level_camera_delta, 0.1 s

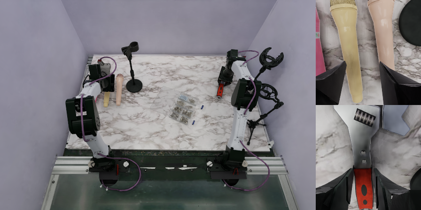R 437 919 706, 11 95 30, 94 0 -35, 32. L -293 858 627, 7 73 68, 100 -1 -9, 54. Camera 936, 1 86 51, 100 -1 0

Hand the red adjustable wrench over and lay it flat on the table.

R468428462498504512468 L566418485541529504501
